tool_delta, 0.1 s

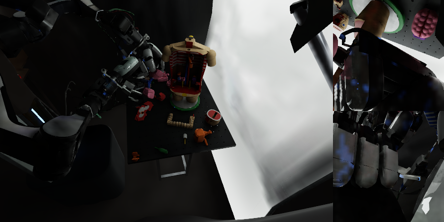R -107 466 581, 6 74 67, -40 63 -67, 31, tips 51 107 75, 54 51 79, 28 80 14, 41 79 -2, 54 79 -14. L -49 446 612, 62 2 -78, 50 76 42, 39, tips 38 -107 75, 38 -41 77, 23 -73 15, 37 -72 0, 52 -72 -12. Camera 630, -1 76 65, 100 2 0

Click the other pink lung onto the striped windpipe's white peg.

R498500513500499500498t500500500i500500500 L500500500500500500484t500500500i500500500
